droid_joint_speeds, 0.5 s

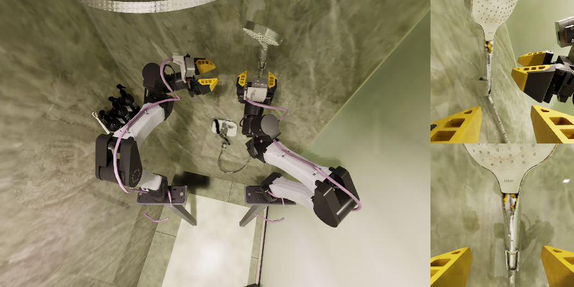R joints 39 55 30 60 41 -30, 286 -140 396, 90 -12 43, -17 -98 8, 66. L joints -13 80 56 48 68 -8, 301 2 391, 12 -98 16, -95 -16 -26, 46. Camera -195 -18 856, 46 2 -89, 1 -100 -2

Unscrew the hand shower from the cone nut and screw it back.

[0.00, 0.01, 0.00, 0.01, -0.01, 0.00, 0.30, 0.00, 0.00, 0.00, 0.00, 0.00, 0.00, 0.50]
